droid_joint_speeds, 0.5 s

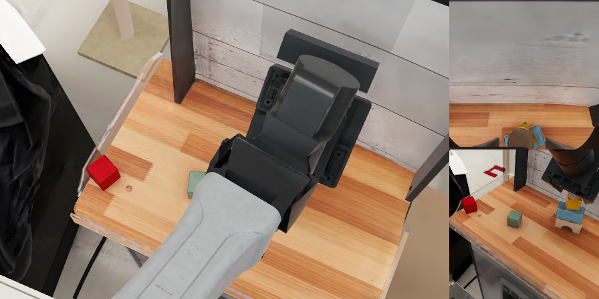R joints -7 97 69 -18 -6 -5, 434 -43 98, 71 1 -71, 1 -100 0, 60. Camera 136 -82 780, 34 16 -93, 42 -91 0

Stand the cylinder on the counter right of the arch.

[0.00, 0.01, 0.01, 0.00, 0.01, -0.01, 0.20]
